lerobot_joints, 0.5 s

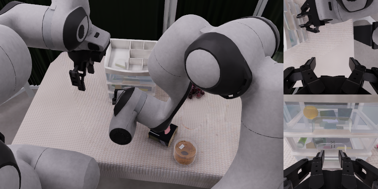R joints 24 26 26 -135 -123 122 108, 455 117 89, 88 4 -47, 4 -100 0, 32. L joints -2 -39 0 -153 1 113 50, 331 240 308, -3 2 -100, -99 13 3, 73. Camera -197 3 910, 62 6 -78, 10 -99 0
{"right_j1.pos": 23.8, "right_j2.pos": 26.0, "right_j3.pos": 26.4, "right_j4.pos": -135.4, "right_j5.pos": -123.1, "right_j6.pos": 122.4, "right_j7.pos": 108.0, "right_grip.pos": 37, "left_j1.pos": -2.3, "left_j2.pos": -38.7, "left_j3.pos": 0.2, "left_j4.pos": -152.9, "left_j5.pos": 1.1, "left_j6.pos": 112.6, "left_j7.pos": 49.6, "left_grip.pos": 86}

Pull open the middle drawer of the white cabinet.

{"right_j1.pos": 24.2, "right_j2.pos": 28.7, "right_j3.pos": 26.0, "right_j4.pos": -131.1, "right_j5.pos": -122.8, "right_j6.pos": 123.0, "right_j7.pos": 105.6, "right_grip.pos": 38, "left_j1.pos": -8.0, "left_j2.pos": -32.0, "left_j3.pos": 2.4, "left_j4.pos": -149.1, "left_j5.pos": 2.2, "left_j6.pos": 115.9, "left_j7.pos": 65.6, "left_grip.pos": 52}
